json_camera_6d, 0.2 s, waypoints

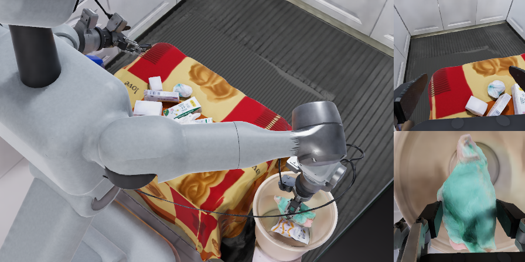R 308 255 1403, -3 57 82, 63 -62 46, 64. L -175 -295 1384, 61 -18 77, 67 63 -38, 100. Camera 1810, 0 -51 -86
{"right": {"position": [0.308, 0.255, 1.403], "rotation": [-0.773, -0.537, 0.339, 0.634, -0.624, 0.458], "gripper": 0.064}, "left": {"position": [-0.175, -0.295, 1.384], "rotation": [0.416, -0.755, -0.507, 0.674, 0.630, -0.385], "gripper": 0.100}}

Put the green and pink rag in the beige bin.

{"right": {"position": [0.316, 0.269, 1.429], "rotation": [-0.782, -0.526, 0.334, 0.623, -0.646, 0.441], "gripper": 0.053}, "left": {"position": [-0.175, -0.295, 1.384], "rotation": [0.416, -0.755, -0.507, 0.674, 0.630, -0.385], "gripper": 0.100}}
